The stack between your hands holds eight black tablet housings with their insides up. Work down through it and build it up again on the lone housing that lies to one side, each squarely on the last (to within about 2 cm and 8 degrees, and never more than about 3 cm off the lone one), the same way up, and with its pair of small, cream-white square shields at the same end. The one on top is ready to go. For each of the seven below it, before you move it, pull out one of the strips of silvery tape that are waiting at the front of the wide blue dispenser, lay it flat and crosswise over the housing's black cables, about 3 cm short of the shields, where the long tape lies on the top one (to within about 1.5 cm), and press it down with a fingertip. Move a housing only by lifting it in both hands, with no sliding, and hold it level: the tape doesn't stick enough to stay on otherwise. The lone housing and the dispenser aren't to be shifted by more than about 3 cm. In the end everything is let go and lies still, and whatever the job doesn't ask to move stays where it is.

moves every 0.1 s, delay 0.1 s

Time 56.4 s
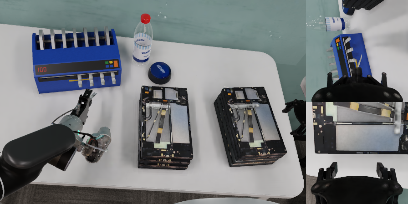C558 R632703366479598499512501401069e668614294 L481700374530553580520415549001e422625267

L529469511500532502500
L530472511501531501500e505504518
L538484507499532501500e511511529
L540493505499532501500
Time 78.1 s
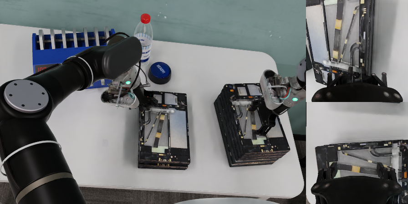C558 R598698361479598501504502400070e661610303 L520712376538593498593462499015e459619315

R464502494499501500500 L499493499500500506500
R464502494 L512493499501501507485
R464501495499501500500 L519495498501501509485
R464501495 L524500497501501509493e529486510
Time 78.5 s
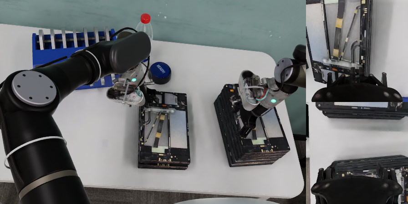C558 R582698359480598501501501400070e655610310 L523710376527596499596473499000e464614318

R464501495499501500500 L523505498501500508500e530490509
R466501494499502500500e484509516 L514510499501500506500
R468501496e484510515 L509512500501500504500
R476501496 L502512499
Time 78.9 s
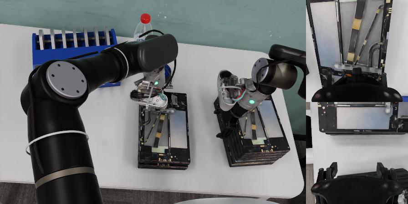C558 R569698357480598500499500400070e648612316 L531712376519598500598481498000e473612321

R485501497499501501500 L500512497
R493501499 L498509498
R497501500 L499507498
Re497494501 L499506498
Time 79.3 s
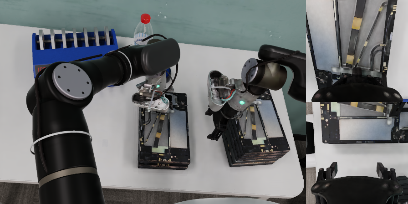C558 R565698356479598500498500400070e646613318 L531714376519598500598481498000e474613321

Re497494501 L499505498
L499505498
L499505497
L499505497
